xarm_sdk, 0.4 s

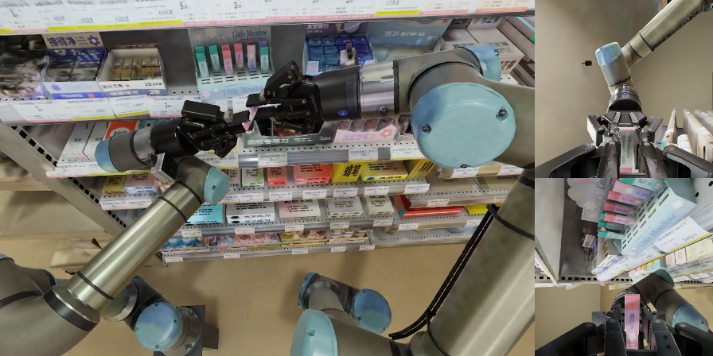R 270 -7 1312, 29 89 -35, -2 -36 -93, 25. L 246 18 1302, -12 -92 36, -3 -36 -93, 16. Camera -92 -3 1625, 56 -3 -83, -6 -100 -1
right.set_servo_cartesian([270.3, -7.0, 1311.6, -110.8, -4.8, -16.1])
right.set_gripper_position(246)
left.set_servo_cartesian([245.9, 18.2, 1301.5, -68.7, 0.9, 173.0])
left.set_gripper_position(153)

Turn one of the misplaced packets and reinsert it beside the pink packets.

right.set_servo_cartesian([270.3, -6.2, 1311.2, -110.8, -4.7, -16.1])
right.set_gripper_position(1)
left.set_servo_cartesian([245.9, 18.1, 1301.5, -68.7, 0.8, 173.0])
left.set_gripper_position(1)
